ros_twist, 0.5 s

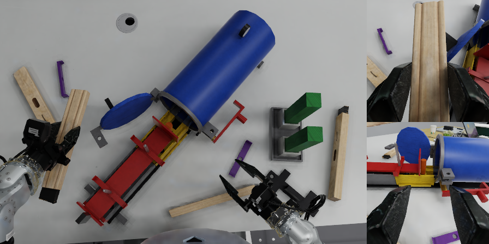R 177 -90 139, 73 66 -17, 67 -74 5, 43. L 274 240 174, 72 -34 -61, -32 -94 15, 35. Camera 123 12 839, 23 -1 -97, -4 -100 0

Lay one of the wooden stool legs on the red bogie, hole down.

right_twist: {linear: {x: 0.005, y: 0.011, z: 0.007}, angular: {x: -0.05, y: 0.09, z: 0.47}}
right_gripper: {position: 0.043}
left_twist: {linear: {x: -0.012, y: -0.136, z: 0.035}, angular: {x: 0.13, y: 0.03, z: -0.39}}
left_gripper: {position: 0.021}
